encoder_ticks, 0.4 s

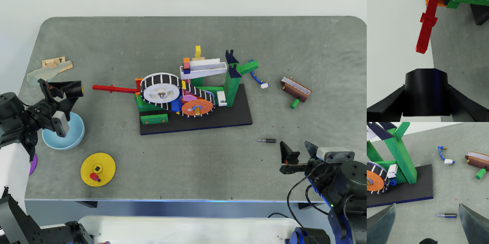R joints -4 26 31 -31 -17 10, 241 -267 202, 86 24 -45, 12 -95 -28, 69. L joints 24 80 48 6 53 109, 401 333 201, 82 -49 -30, -29 11 -95, 46. Camera -2 7 851, 43 2 -90, 2 -100 -1
2008,2347,2405,1701,1849,2159,69,2316,2961,2591,2121,2646,3289,46

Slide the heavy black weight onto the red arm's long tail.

2008,2347,2405,1701,1849,2159,70,2312,2965,2610,2180,2698,3400,0
